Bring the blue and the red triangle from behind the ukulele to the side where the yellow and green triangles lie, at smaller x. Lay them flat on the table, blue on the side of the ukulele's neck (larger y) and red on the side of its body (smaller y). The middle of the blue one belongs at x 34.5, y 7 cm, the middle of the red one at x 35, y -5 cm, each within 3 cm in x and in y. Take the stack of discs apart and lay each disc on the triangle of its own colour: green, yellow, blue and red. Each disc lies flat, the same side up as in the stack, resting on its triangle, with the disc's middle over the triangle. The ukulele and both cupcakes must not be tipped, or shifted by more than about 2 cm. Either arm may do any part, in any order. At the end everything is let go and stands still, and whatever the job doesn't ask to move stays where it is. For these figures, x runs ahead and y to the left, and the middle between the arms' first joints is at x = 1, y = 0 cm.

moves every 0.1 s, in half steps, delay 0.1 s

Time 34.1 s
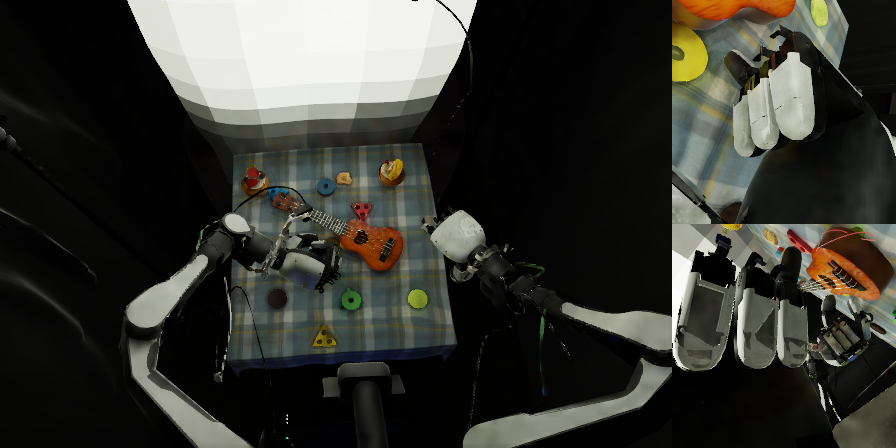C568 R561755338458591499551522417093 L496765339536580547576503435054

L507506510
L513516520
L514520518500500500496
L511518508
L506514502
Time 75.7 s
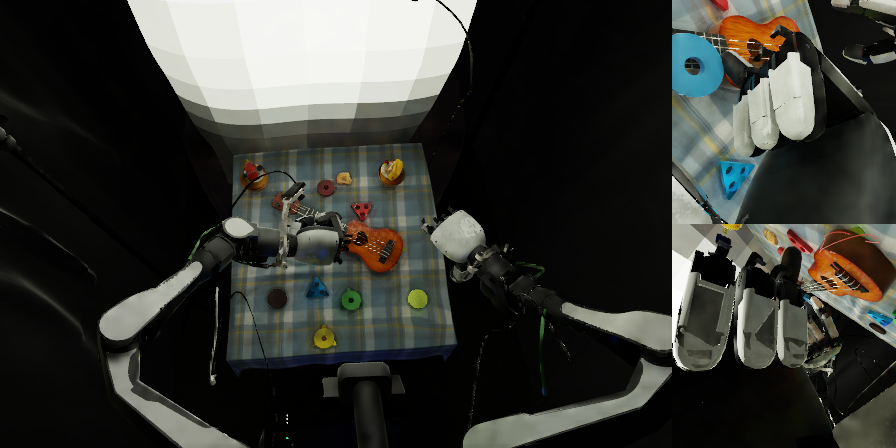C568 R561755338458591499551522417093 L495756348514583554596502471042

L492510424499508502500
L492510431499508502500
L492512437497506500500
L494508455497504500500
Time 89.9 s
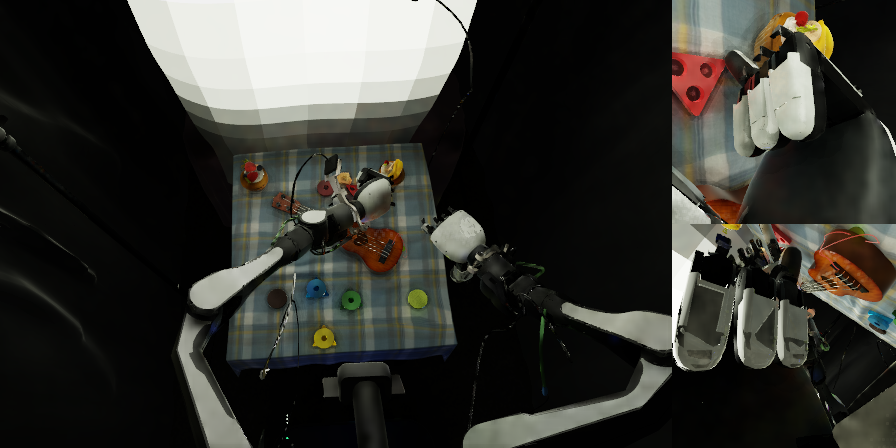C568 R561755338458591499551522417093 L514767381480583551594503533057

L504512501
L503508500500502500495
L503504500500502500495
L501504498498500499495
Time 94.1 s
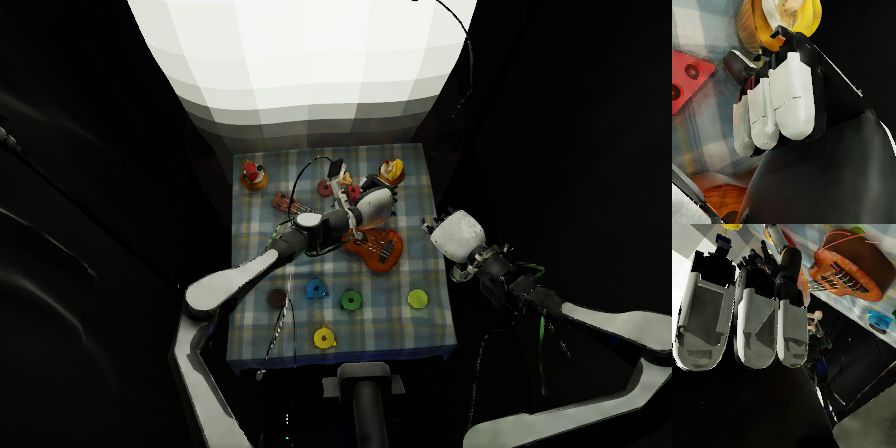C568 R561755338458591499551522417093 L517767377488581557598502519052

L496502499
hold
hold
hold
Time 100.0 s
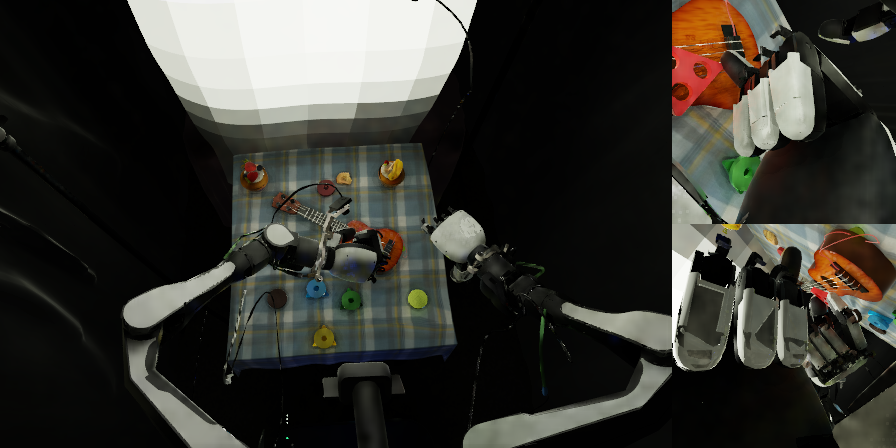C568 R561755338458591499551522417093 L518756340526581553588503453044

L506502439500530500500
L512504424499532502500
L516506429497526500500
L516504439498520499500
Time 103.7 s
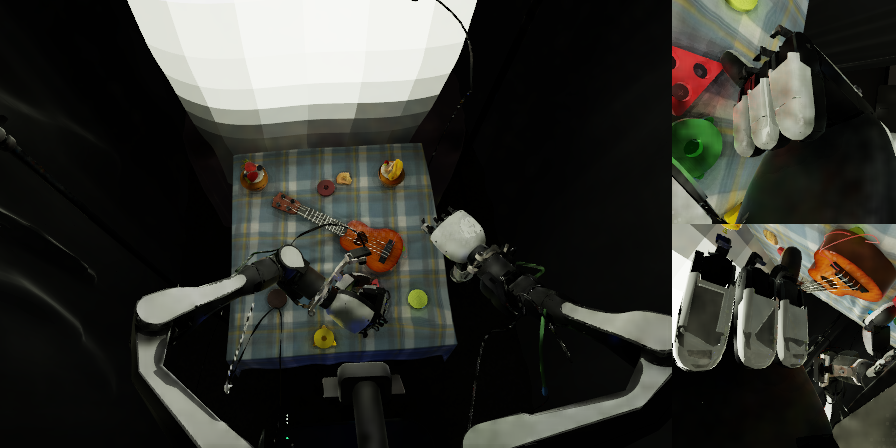C568 R561755338458591499551522417093 L524767315544581540564503424044

L500510503
L500506503500500500514
L500502503500500500513
L499500504502498501508
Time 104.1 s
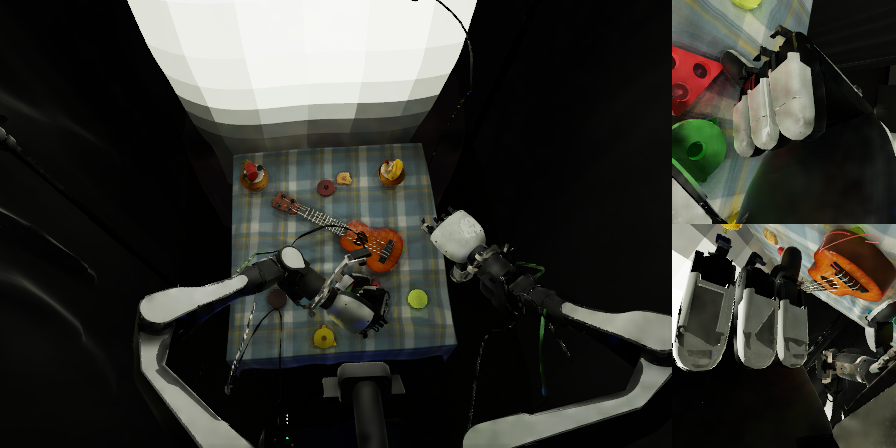C568 R561755338458591499551522417093 L524769315543581540564503424046

L499500504502498501506
L500500503500498500505
L500500503500500500505
L499496504500500500507
L499492502500498500507
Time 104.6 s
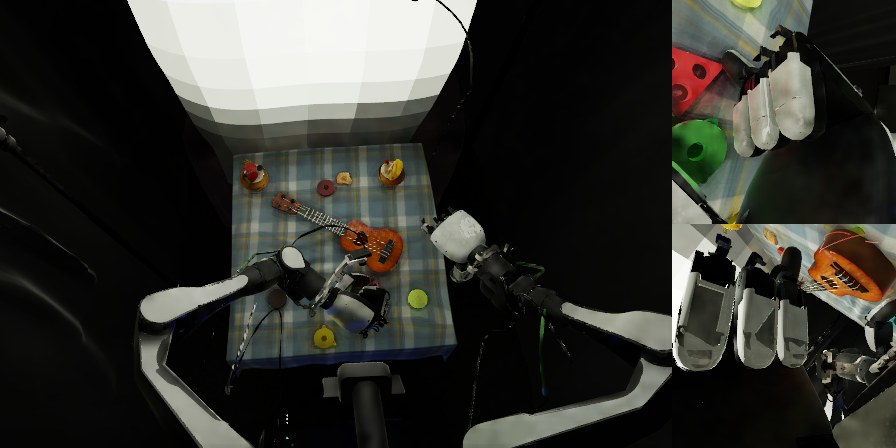C568 R561755338458591499551522417093 L524769315544581539564503423048

L498496503502498501506
L499498502500500500505
L499498504500500500505
L499498504500498500505
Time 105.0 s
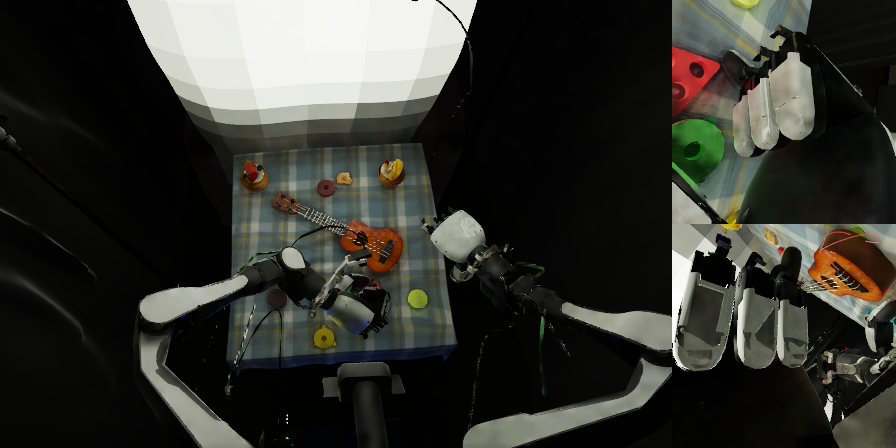C568 R561755338458591499551522417093 L524768315543581539564502424050

L499498504500498500505
L499498504500498500505
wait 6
L500488503502500501506
L502476501500500500506
L502460501501500498506
L501450498501502498505
L486454525499494502487
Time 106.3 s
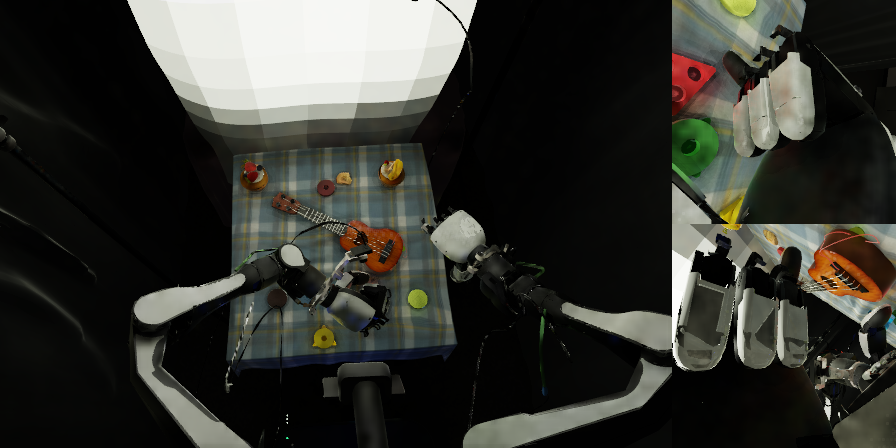C568 R561755338458591499551522417093 L524763315542582539565503424052

L473462550498486503487
L470472557499486504492
L465480566498480506486
L466486569495478506488
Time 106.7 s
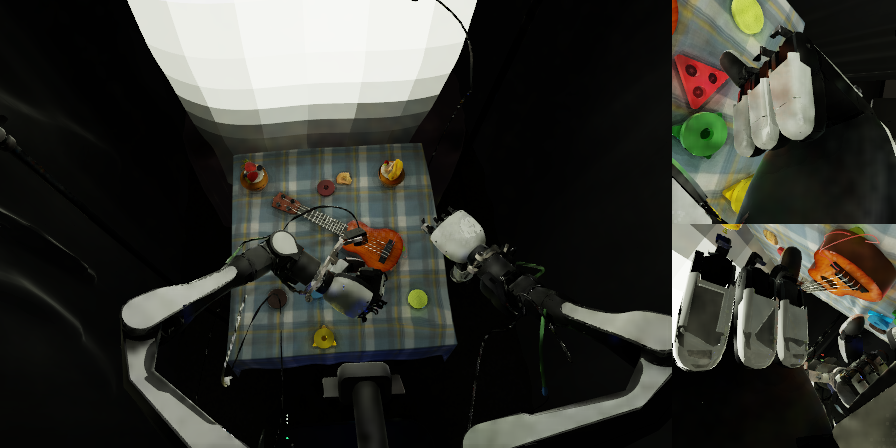C568 R561755338458591499551522417093 L519757324536584541572503431041

L477492548498484503492
L482494537496480505493
L484500531491472508495
L478496549493470510492
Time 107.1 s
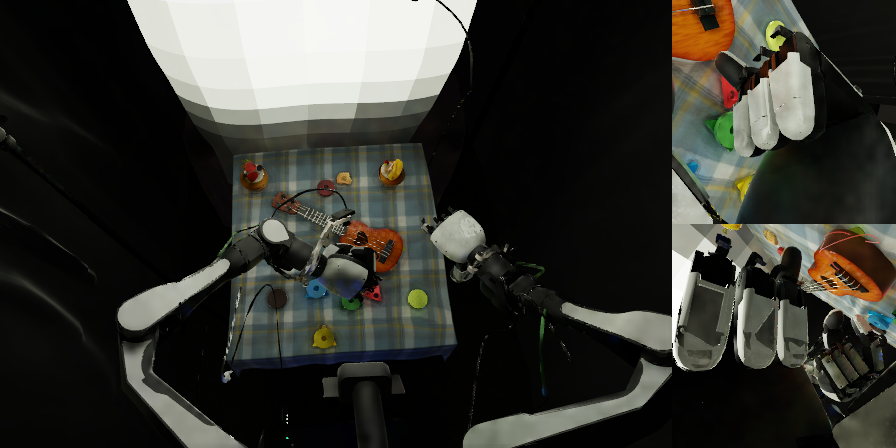C568 R561755338458591499551522417093 L515756333525588541582503443031

L472496561494472508494
L475496554496480505500
L474498558497478508494
L472500561493474510494
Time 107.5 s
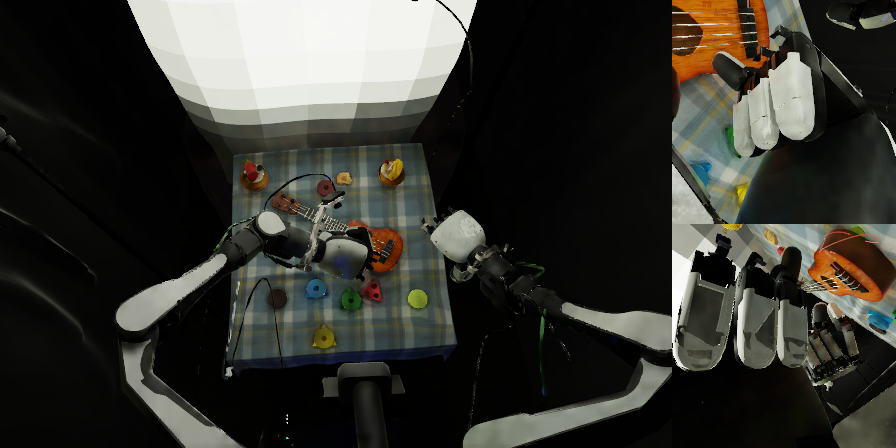C568 R561755338458591499551522417093 L509756343513591540590505457025

L480498553496478505500
L478496556496478505494
L472500561494476508495
L479498554497480508500
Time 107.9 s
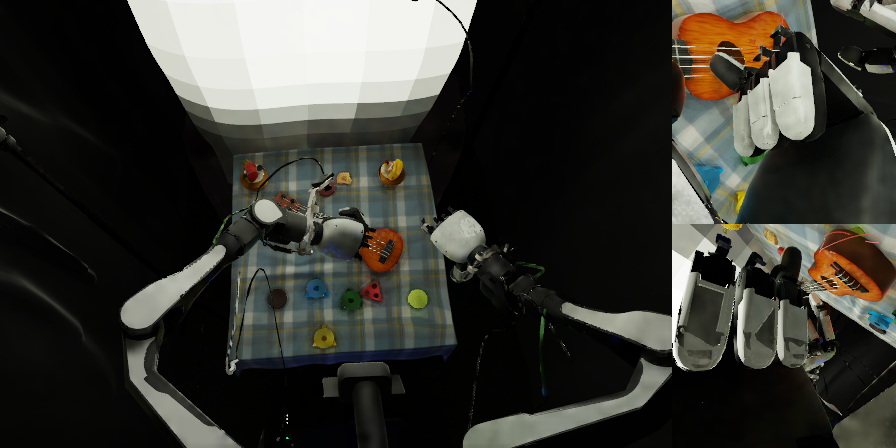C568 R561755338458591499551522417093 L504756353502593536596508473018

L480498557495478506494
L477498560491474508495
L485498546496482505500
L491496536498480506500
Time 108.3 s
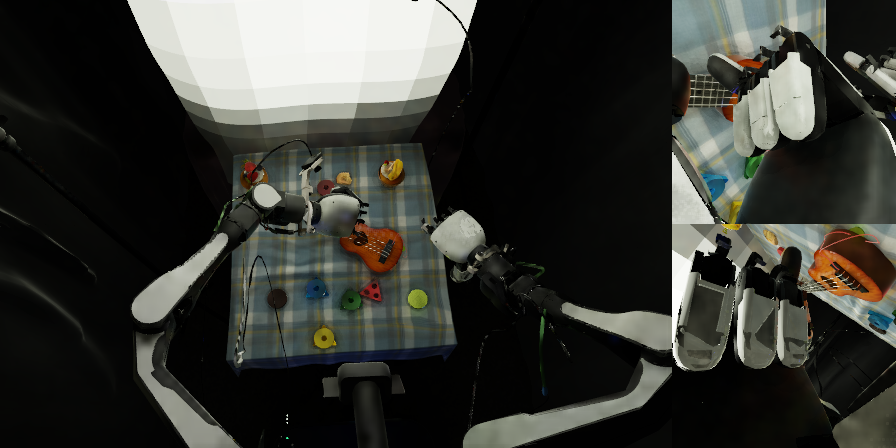C568 R561755338458591499551522417093 L498756364492594532599512489014

L491502526493472510500
L489508544495476506500
L486514555498484503500
L479520554496488505500
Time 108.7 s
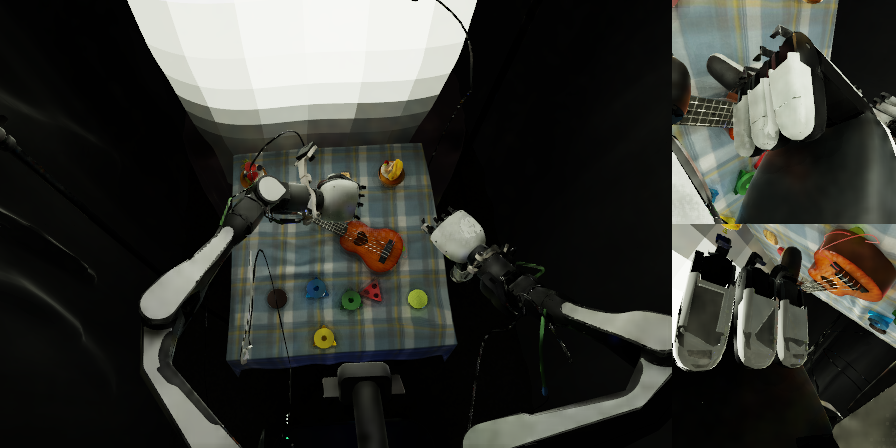C568 R561755338458591499551522417093 L495757371484595526599516504014

L486516535498492503500
L494518525498494503500
L496522519498496503500
L498524516498496503500
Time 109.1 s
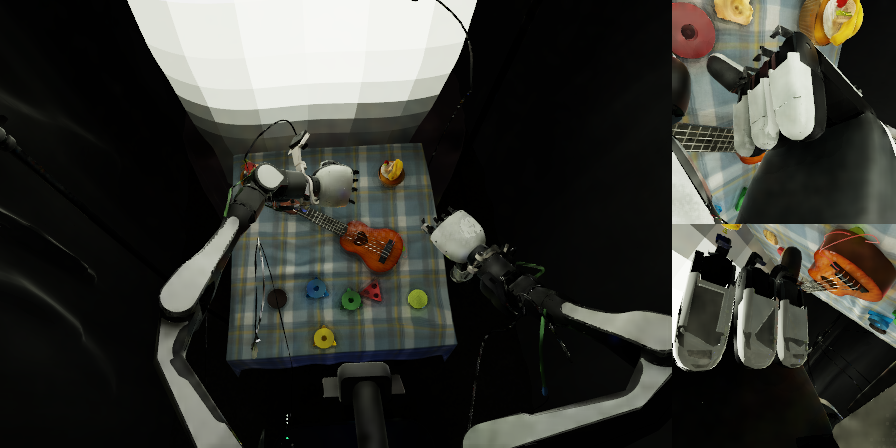C568 R561755338458591499551522417093 L492759377481595524598518509014

L496522512
L497518510497498500500
L498516509
L498516509499498502500
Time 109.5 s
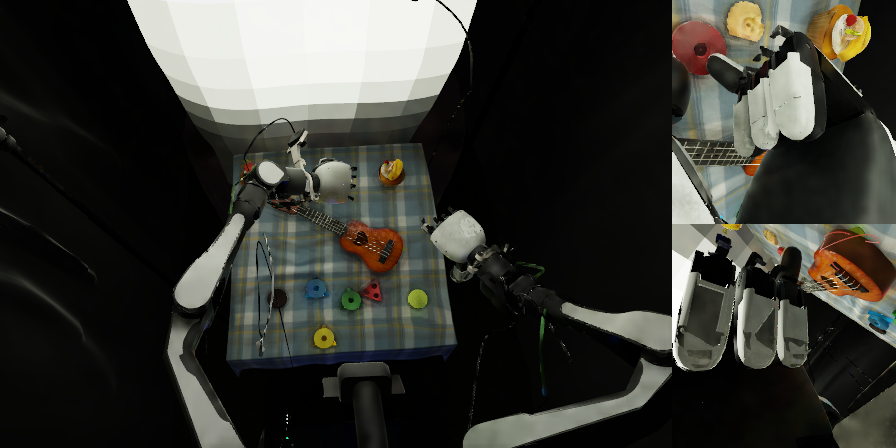C568 R561755338458591499551522417093 L491762380480595522598518511014

L497518508498496503500
L498516506
L500512503
L503508500
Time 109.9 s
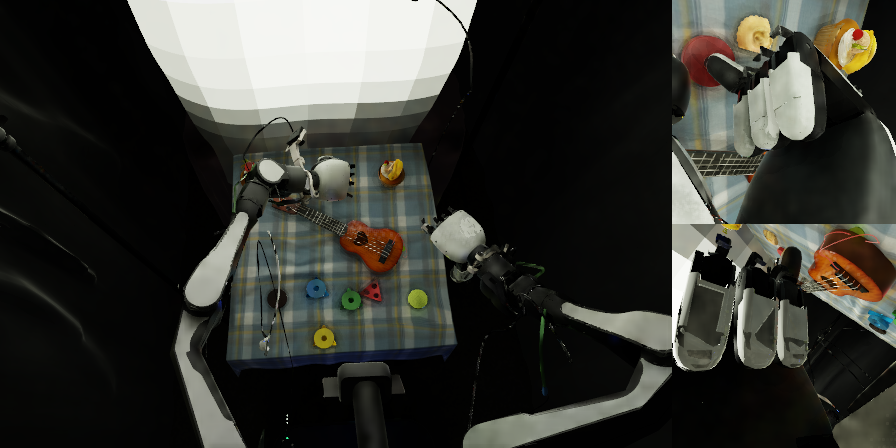C568 R561755338458591499551522417093 L490764382478595521597519513014

L504506498
L502504497
L501504498
L500504497
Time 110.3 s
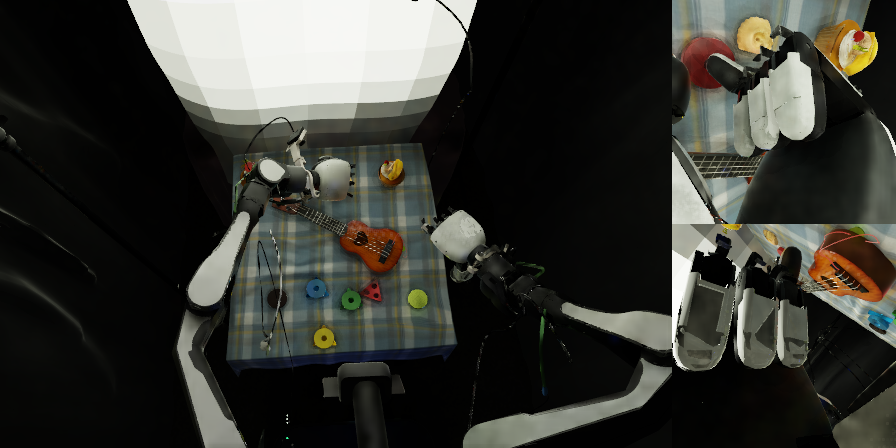C568 R561755338458591499551522417093 L490764382478595521597520513014

L500504497
L502504497
L501504498
L501504498
L500504497
L501504496
L502504497
L502504497
L500504497
L500504497
L501516496
L505528494
L502532494
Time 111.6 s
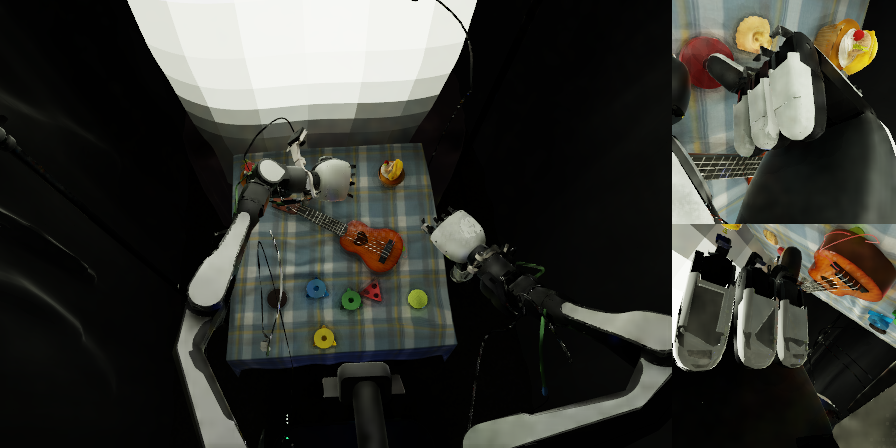C568 R561755338458591499551522417093 L491766382479595521597519513014

L502530494
L510518487
L518516476
L528514469
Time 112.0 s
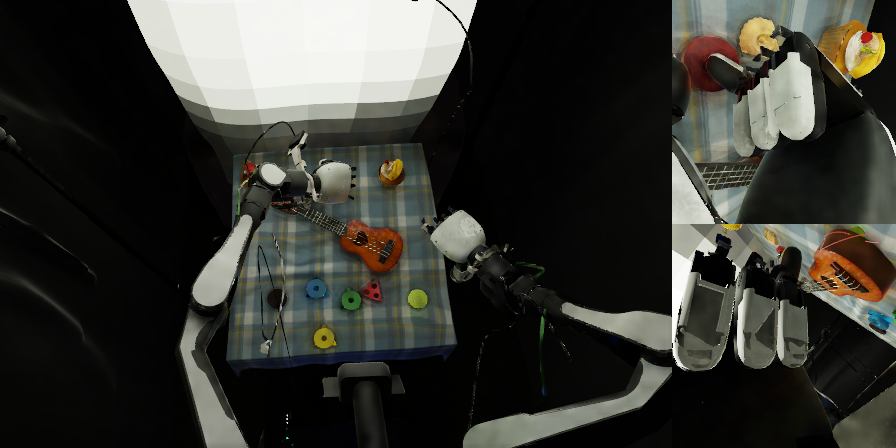C568 R561755338458591499551522417093 L491767382478595523597519515013

L539514464
L552514467496506502500
L562514474497506500500
L570514483496506499500
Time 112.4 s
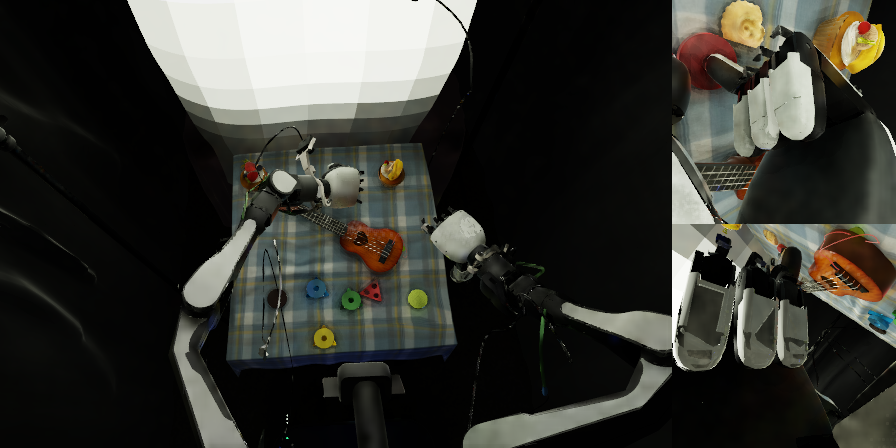C568 R561755338458591499551522417093 L497767380477595523597519516013

L577514488496506499500
L574514495494506501500
L568514499496506502500
L551514496
